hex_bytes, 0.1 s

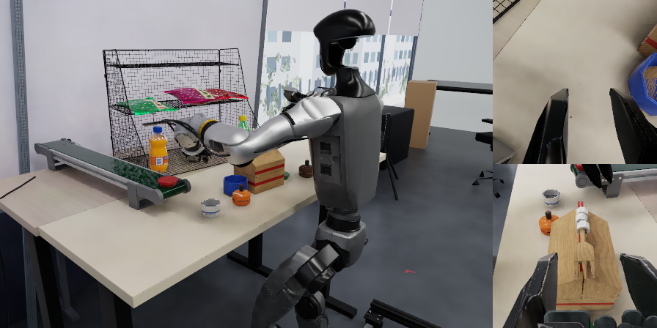R 107 263 1172, -69 40 -60, -66 0 75, 46. L -129 340 1037, 11 70 70, 99 1 -15, 28. Camera 443, 0 32 95, 100 -1 0

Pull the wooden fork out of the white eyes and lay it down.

8008008008008008006EC800800800800800800A46
